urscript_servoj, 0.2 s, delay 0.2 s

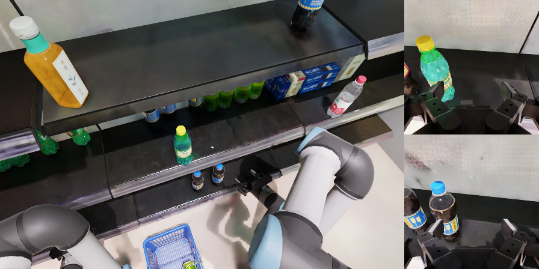R joints -235 19 109 -252 -39 -48, 458 -337 234, 84 15 -51, 18 -98 -1, 85. L joints -170 17 99 -260 -94 3, 465 448 213, 81 7 -58, 9 -100 0, 85. Camera 145 2 1279, 49 -18 -85, -34 -94 1
servoj([-4.1046, 0.3272, 1.8990, -4.4040, -0.6731, -0.8396]) # right
rq_move(1) # right
servoj([-2.9744, 0.2993, 1.7275, -4.5440, -1.6329, 0.0472]) # left
rq_move(1) # left

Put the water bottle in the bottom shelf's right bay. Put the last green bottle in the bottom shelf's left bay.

servoj([-4.2708, 0.1512, 2.0990, -4.3938, -0.6621, -0.8888]) # right
servoj([-3.3570, 0.1979, 2.0026, -4.6044, -1.3527, -0.1973]) # left
rq_move(0) # left
